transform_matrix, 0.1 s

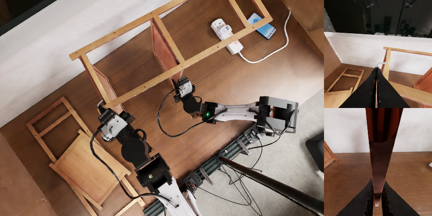R 430 -20 117, 96 -11 -25, -11 -99 2, 10. L 446 271 388, 98 15 -13, 15 -99 2, 3. Camera 293 165 950, 8 -7 -99, -59 -80 1
right matrix: 0.253 -0.105 0.962 0.430 -0.007 -0.994 -0.107 -0.020 0.968 0.020 -0.252 0.117; gripper: 0.010
left matrix: 0.123 0.151 0.981 0.446 0.036 -0.988 0.148 0.271 0.992 0.017 -0.127 0.388; gripper: 0.003

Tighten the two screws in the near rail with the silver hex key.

right gripper: 0.000
left matrix: 0.136 -0.090 0.987 0.441 -0.014 -0.996 -0.089 0.256 0.991 -0.002 -0.137 0.380; gripper: 0.000
